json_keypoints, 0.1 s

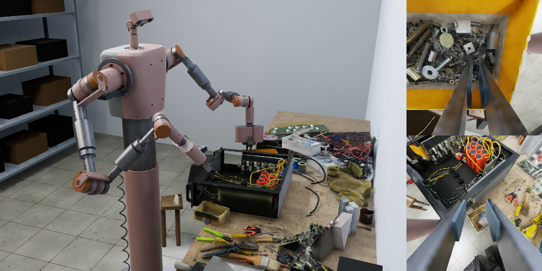R 453 -294 211, 44 47 -77, 73 -68 0, 27. L 483 292 35, 4 -10 -99, -93 -37 0, 8. Camera 941 -1678 879, -32 88 -34, 94 34 0
{"right": {"points": [400.3, -350.3, 302.8, 436.0, -278.2, 210.8, 470.2, -310.0, 211.0]}, "left": {"points": [479.0, 303.9, 154.0, 470.6, 286.9, 34.7, 496.2, 297.1, 34.7]}}

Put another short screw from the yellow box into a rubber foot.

{"right": {"points": [400.3, -350.1, 302.9, 435.9, -278.1, 210.8, 470.0, -309.7, 211.0]}, "left": {"points": [479.8, 304.0, 151.3, 471.2, 286.7, 32.1, 497.2, 297.2, 32.0]}}
